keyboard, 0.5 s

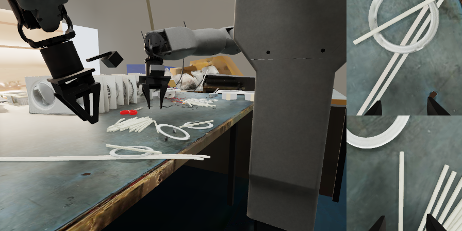R -59 119 755, 4 94 -35, -99 -2 -17, 35. L -169 95 458, 27 94 20, 60 0 -80, 39. Camera 196, 0 20 98, 100 0 0

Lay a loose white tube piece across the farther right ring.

R> a2 w15
